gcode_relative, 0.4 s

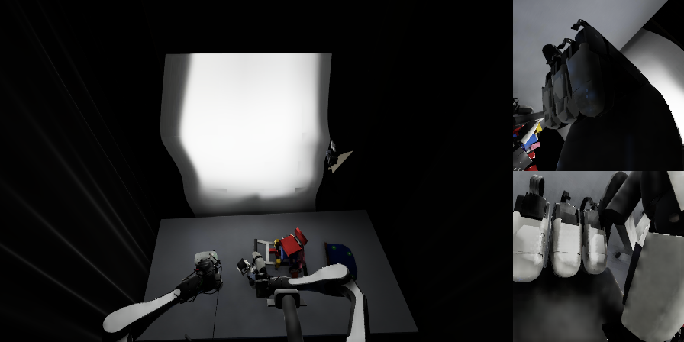R 477 58 91, 99 -10 0, 0 -9 100, 15, tips 31 95 74, 33 53 78, 25 75 10, 40 75 -2, 55 74 -17. L 375 238 115, -5 -54 -84, 91 32 -26, 84, tips 29 -130 72, 32 -20 78, 16 -73 11, 31 -72 -3, 44 -72 -18. Camera -56 55 1193, 70 -2 -71, -4 -100 -2

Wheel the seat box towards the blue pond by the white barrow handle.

T1 G91 G1 X0.0 Y-20.0 Z-0.6 A0.0 B0.0 C-0.2 S0.0
T2 G91 G1 X0.0 Y0.0 Z0.0 A0.0 B0.0 C0.0 S89.1
